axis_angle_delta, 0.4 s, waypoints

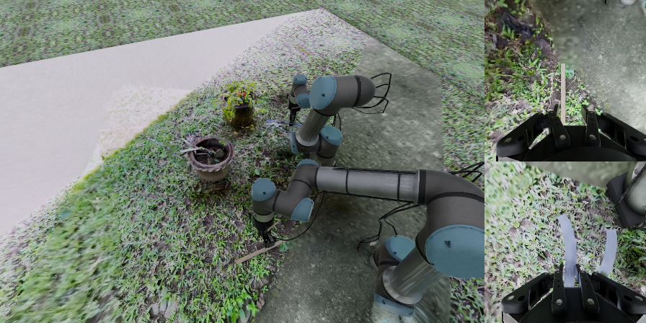R 92 -594 71, 0 1 -100, 42 91 1, 29. L 477 138 168, -4 16 -99, -20 96 17, 54. Camera 645 492 1130, -13 -62 -78, -98 21 0

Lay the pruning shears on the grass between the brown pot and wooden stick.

right position: 13.0 8.4 0.1; rotation: -0.01 0.00 1.00 28.0; gripper: 0.0
left position: 0.0 0.0 0.0; gripper: 5.4
